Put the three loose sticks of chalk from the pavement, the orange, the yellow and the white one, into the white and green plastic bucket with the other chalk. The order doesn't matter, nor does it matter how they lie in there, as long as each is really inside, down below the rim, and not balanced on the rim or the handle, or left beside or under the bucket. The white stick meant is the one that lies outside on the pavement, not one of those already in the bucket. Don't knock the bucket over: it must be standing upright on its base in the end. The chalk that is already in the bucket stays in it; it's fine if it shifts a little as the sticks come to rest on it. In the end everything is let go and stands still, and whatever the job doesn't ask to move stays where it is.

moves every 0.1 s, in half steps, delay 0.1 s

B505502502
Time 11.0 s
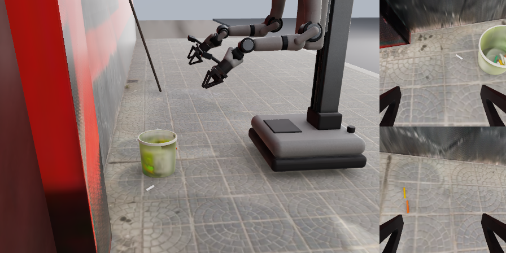C520 R499598778425566507491479597089e616545776 L515600634428567480492521597089e630545656

R499498506 L502502502 B509504505
R499500506 L502502502 B514505506
R498498504 B517506507
R498498504 B518507507
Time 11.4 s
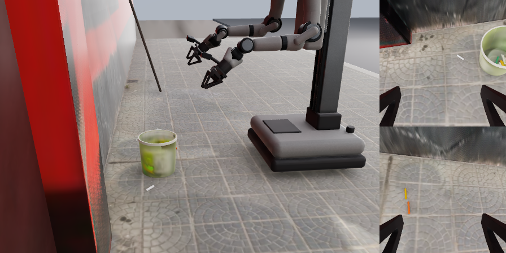C520 R496598775425566507490479597089e614545775 L514600632429567479491521597089e628545655

R498498504 B518507507
B518507508
B518507508
B518507508
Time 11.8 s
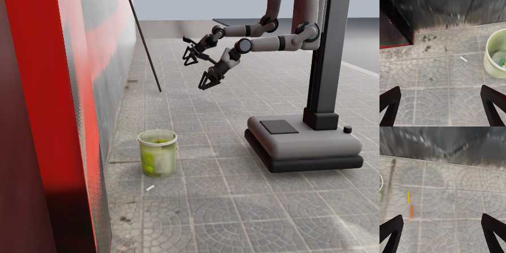C520 R491598771425566505489479597089e609545772 L511600628429567478489521597089e625545653

B518507508
B517507507
B517507507
B517507508
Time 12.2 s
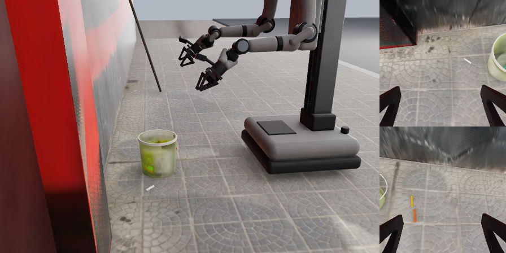C520 R486598766425566504487479597089e603545769 L508600623429567477487521597089e622545650

B518507508
B518507508
B518507508
B518507507
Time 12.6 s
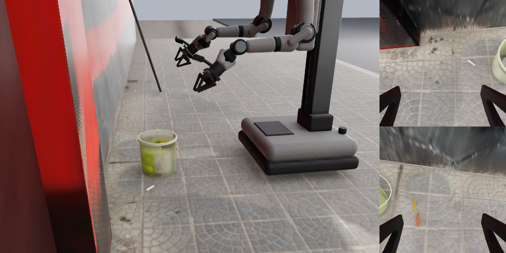C520 R481598760425566503485479597089e598545766 L506600618430567475486521597089e619545647

B518507507
B518507508
B518507508
B518507508
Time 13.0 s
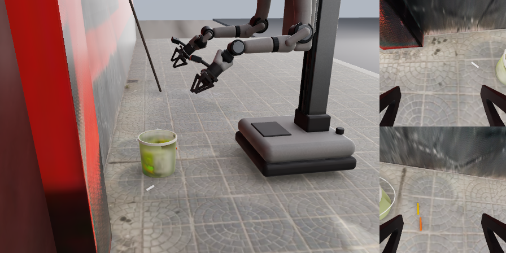C520 R476598755425566502484479596089e593545763 L503600614430567474484521597089e616545645

B518507508
B518507507
B518507507
B518507508
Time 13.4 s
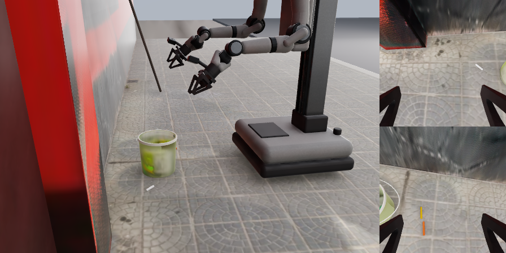C520 R471598750425566500482479596089e588545760 L501600609431567473483521596089e613545642

B518507508
B518507508
B518507508
B518507507
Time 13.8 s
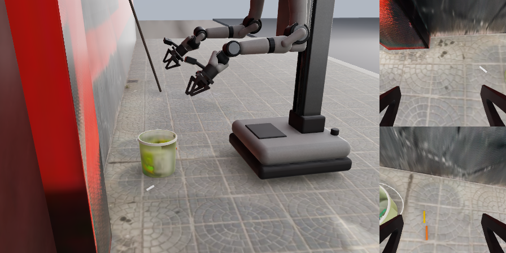C520 R466598745425566499480479596089e583545756 L498600604431567472481521596089e610545639

B518507508
B518507508
B518507507
B518507507
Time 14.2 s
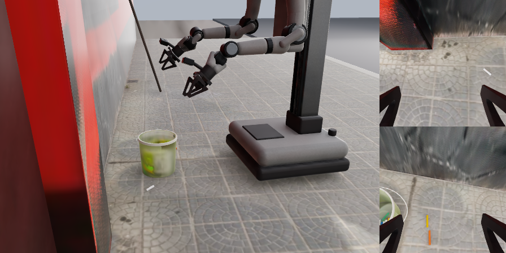C520 R461598739425566498479479595089e578545753 L496600599432567471479521596089e607545636

B517507507
B517507508
B518507508
B518507508
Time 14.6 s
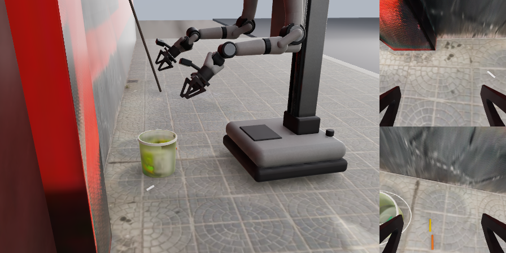C520 R457598734425566496477479595089e573545749 L494600594432567470478521595089e604545633

B518507508
B518507508
B518507507
B518507507
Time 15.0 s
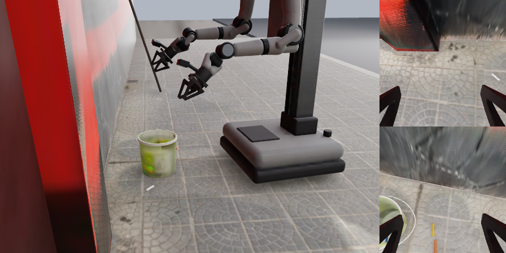C520 R452598728425566495476479595089e568545746 L492600589433567468476521595089e601545630

B518507507
B518507508
B518507508
B518507508
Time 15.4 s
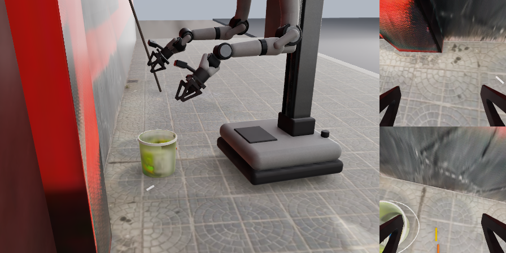C520 R448598722425566494474479594089e564545742 L489600584433567467474521594089e598545627

B518507508
B518507508
B518507507
B518507507
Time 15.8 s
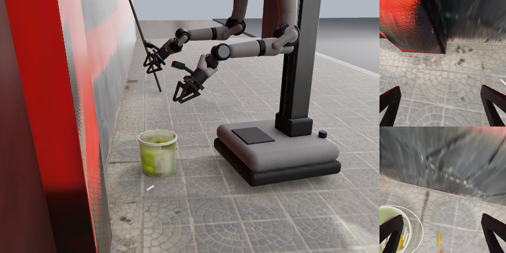C520 R443598716425566492472479594089e559545738 L488600579434567466473521594089e596545623

B518507508
B518507508
B518507508
B518507507
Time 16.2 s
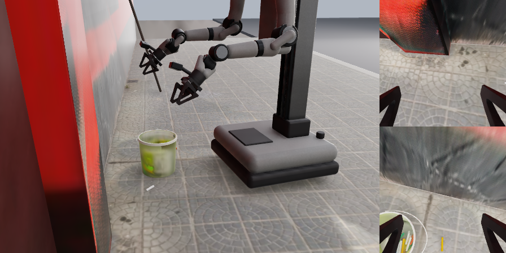C520 R439598711425566491471479593089e554545734 L486600574434567465471521593089e593545620

B518507507
B518507508
B518507508
B518507508
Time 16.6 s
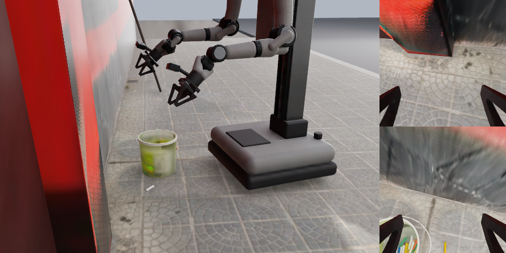C520 R435598705426566490469479593089e550545730 L484600569435567464470521593089e590545617

B518507508
B518507507
B518507507
B518507508
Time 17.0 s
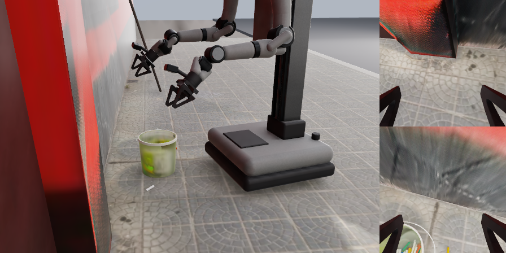C520 R431598699426566489467479592089e545545726 L482600564436567463468521592089e588545614

B518507508
B518506508
B518506508
B518506507
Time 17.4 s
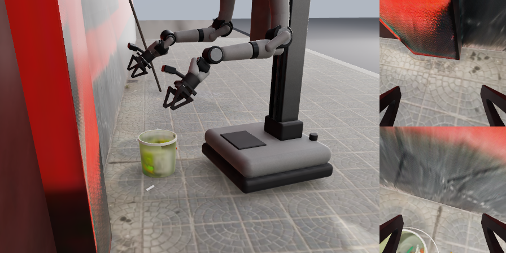C520 R427598693426566487466479592089e541545722 L480600558436567462466521592089e585545610

B518507507
B518507508
B518507508
B518507508
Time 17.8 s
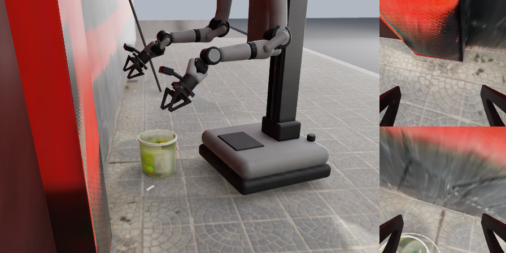C520 R423598687426566486464479591089e536545718 L479600553437567461465521591089e583545607

B518507508
B518507507
B518507507
B518507507
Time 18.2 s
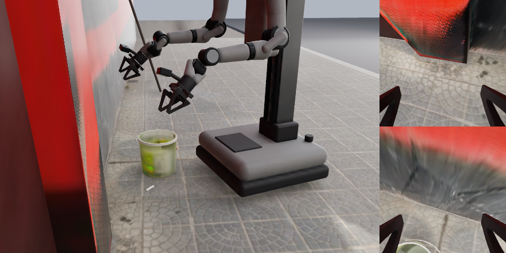C520 R419598680426566485463479590089e532545714 L477600548438567459463521591089e580545603

B518507508
B513505506
B508503503
hold
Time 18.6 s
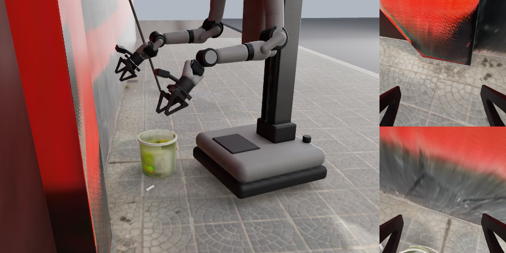C520 R416598675427566484461479590089e528545710 L476600543438567458462521590089e578545600

hold
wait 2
R504526491502496496500 L499528493
R509552480506492492500 L499554487501498498500
R513566471507490490493 L500572485502496496494
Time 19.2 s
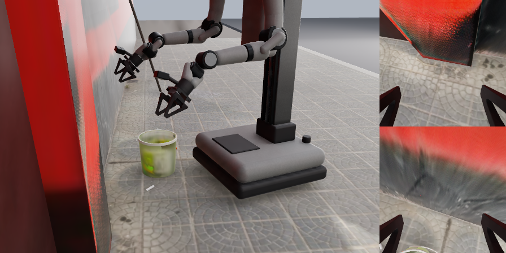C520 R416601674428567484460479589089e527544709 L476604542439567458461521590089e576545600

R512560464504490491493 L495564482500498500494
R509556465504490491493 L491558481499498502494
R510556463504490491500 L491558481
R513556462504488491495 L489560484500498500495
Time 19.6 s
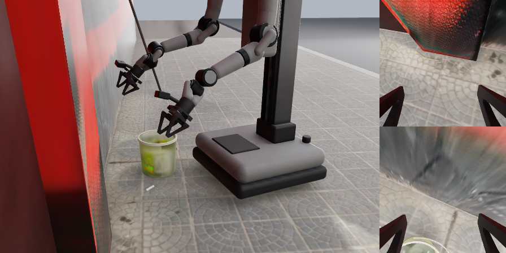C520 R419615669435574483453478586080e523543704 L477620538441568457460521589081e567542599

R515554461504488491500 L485556485501498498500
R515562465506490492494 L482556486502498501495
R512546479505494494500 L480540496
R516552479504494491500 L482542507e479544517
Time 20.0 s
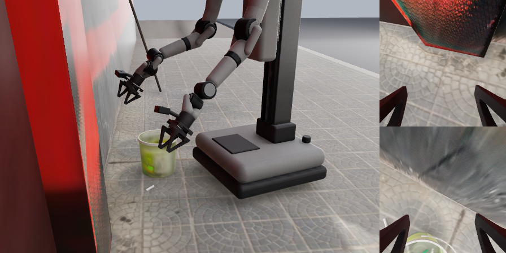C520 R422624662440578481446478581073e520546701 L478630533443569455458522588074e553538598

R509534484502496495500 L488542503e486544516
R511542481502494495500 L496548498
R506532487502494496500 L491538496499498502500
R515550485505494494500 L498544490
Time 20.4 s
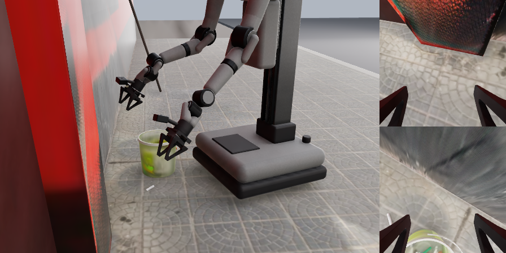C520 R424630658444580481442479579072e519554701 L477637534443569456458521588074e551545600

R508536492504496495500 L492536488
R517550481503494493493 L498544486500498500493
R509534489502496496493 L494536484498498499493
R517548481503494493500 L502546486
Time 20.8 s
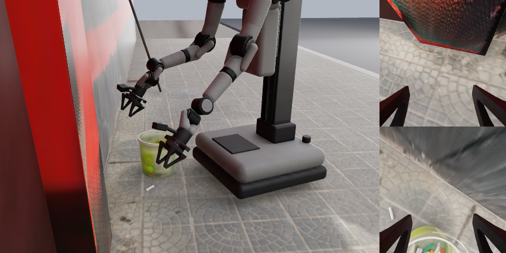C520 R426637656448583481439479576067e519562701 L475644533442569456458521588068e550553599

R509538489502496495500 L498538484
R517552486504494491500 L505546485501498498500
R511536490502496495500 L499538482
R515544481502494495500 L505546485
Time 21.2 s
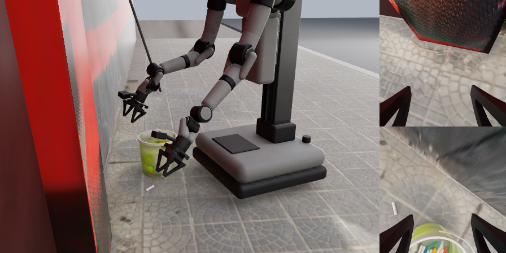C520 R429644653452586482435479573065e518570701 L475651531443569455457522588066e550561599

R509534489 L500540485500496500500
R516548483503494493493 L505548485500496500493
R511536490502496495493 L498540486498498499493
R516548483503494493500 L505548485
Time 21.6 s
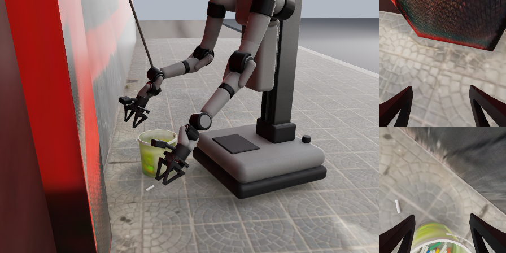C520 R431650650455587482432480571060e517577701 L475658529444569455457522587061e549568598

R511536490502496495500 L501540483499496497500
R516546483503494493500 L505548485
R512536488502496495500 L497536483
R516546483503494493500 L505546485
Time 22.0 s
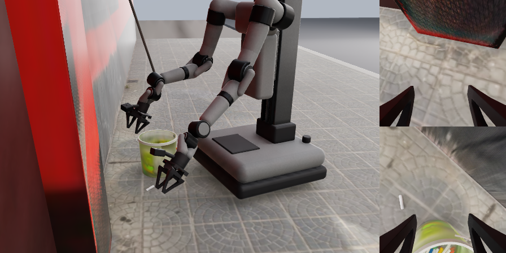C520 R434656647459590483429481568058e516585701 L474665527445570454456523587059e549576597

R512534488501496494500 L501540483
R516544483501494492493 L505548483500498500493
R511536490502496495493 L499538482500496500493
R516546483503494493500 L504548486
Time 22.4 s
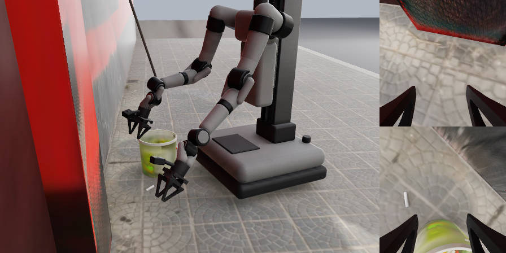C520 R436662645463591483426483565053e515593701 L474672525446570453456523586054e549584596

R514538489502496495500 L498538486
R516546483503494493500 L506548487
R512536488502496495500 L501538483501496498500
R516546483503494493500 L505548485
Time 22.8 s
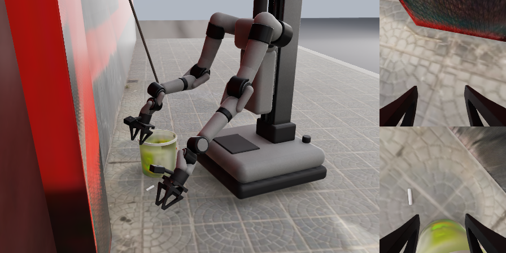C520 R439668642467593484423484562051e513600700 L474679523447570453455524586052e548592596

R515538487502496495500 L497536483
R517546481501496494493 L504550486500498500493
R514536489500498496493 L501542487501498498493
R520546480500496496500 L504550486
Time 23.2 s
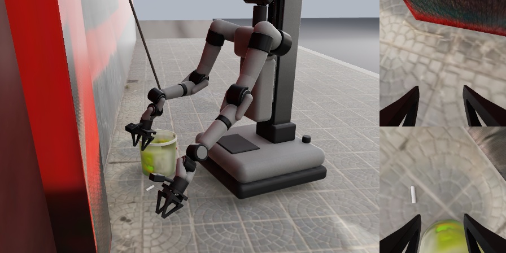C520 R442675640471595485421485560046e512607699 L475686521448570452453524585047e548600595

R514534484 L496538485
R520548485 L501550487500498500500
R514538489 L496540489
R519550487 L500550489
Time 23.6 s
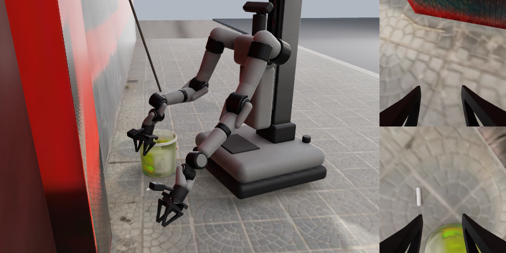C520 R444681638472595485420486559044e511616699 L475693519449571451453524585045e548608594

R514538489 L495538487500498500500
R521552487501500498493 L498526490501498498493
R525566483501498498493 L495512496500500500493
R530576481499498497492e515520485 L499504497500500500493
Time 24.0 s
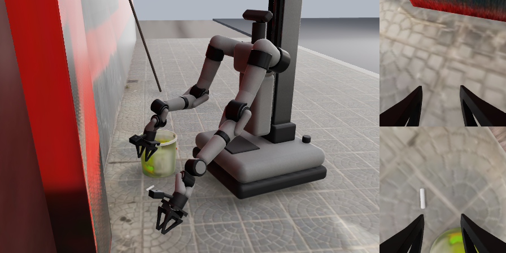C520 R446688635472595485420486558039e513625698 L474699517449571451452524584040e547614593

R528576486 L498502499
R515544491
R513536490
R510540493
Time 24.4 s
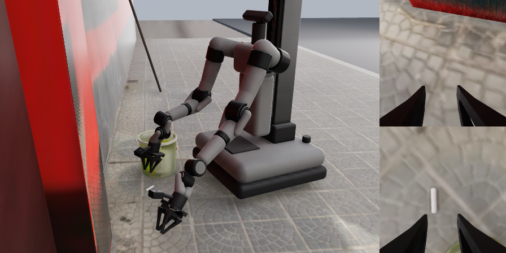C520 R451700634474595485420488558034e515627695 L474699517449571451452524584034e547615593

R509542495
R509530500 L503504499
R504524500
R500522500
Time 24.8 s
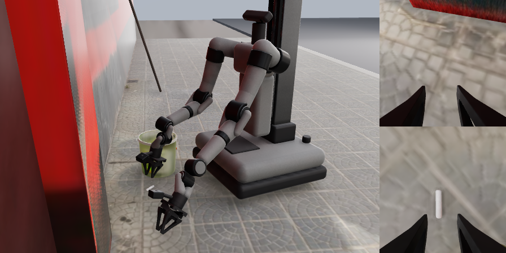C520 R453707633474595484419488558034e517628694 L474699517449571451452524584034e547615593

R502522501
R501518503
R502518501
R501518503
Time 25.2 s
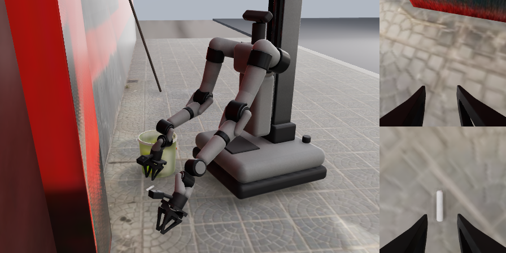C520 R453710633474595484419487558034e517628693 L474699517449571451452524584034e547615593

R501518503
R502518501
R501512498
R501506498
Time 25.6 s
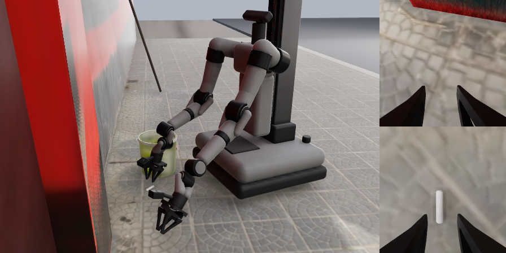C520 R454713634474595485419487558034e517629693 L474699517449571451452524584034e547615593

hold
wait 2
R497518501499500502495
R496530500499502502495
R501532503
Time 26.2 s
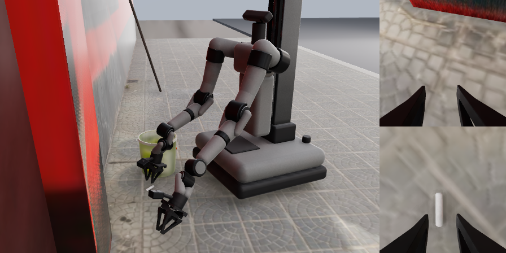C520 R453715634473595484420487558030e517629692 L474699517449571451452524584034e547615593

R500522496
R499516493
R499516497
R495514498
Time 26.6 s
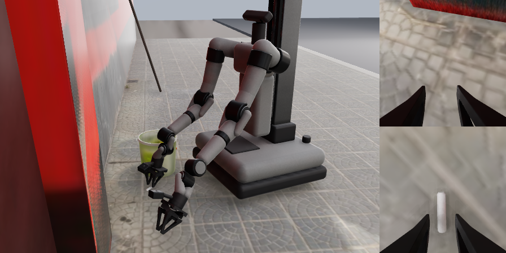C520 R454720635473595485420487559029e518628689 L474699517449571451452524584034e547615593

R497514497
R499512493
R499508493500498500484
R498504495499498502484
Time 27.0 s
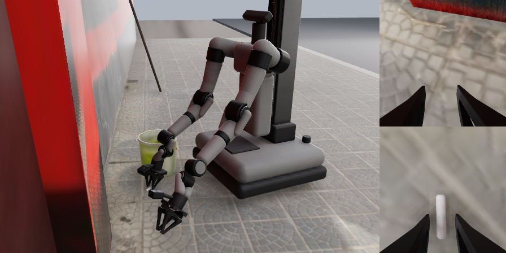C520 R453722635472595485420486559025e517628687 L474699517449571451452524584034e547615593

R500500500500500500493 B500500500
R500500500
R497498497
hold
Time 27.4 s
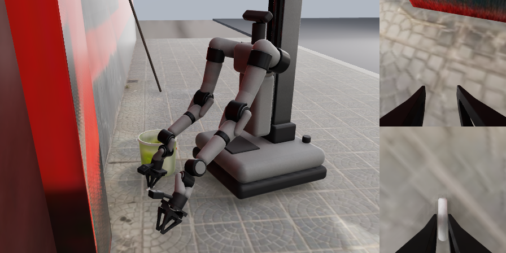C520 R453722634472595484420486559012e517628687 L474699517449571451452524584034e547615593

hold
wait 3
R498504499
R498506499
R498504499500500500487
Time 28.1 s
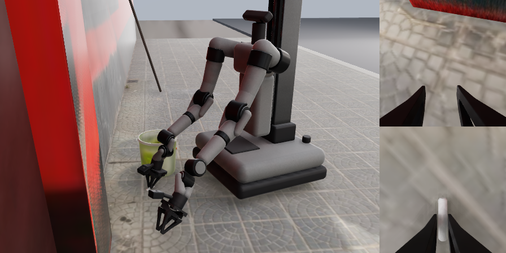C520 R453722634473595484420487559012e517628687 L474699517449571451452524584034e547615593

R498502499499500502487
R497502501499500502491
R499504502500500500491
R499504502500500500491
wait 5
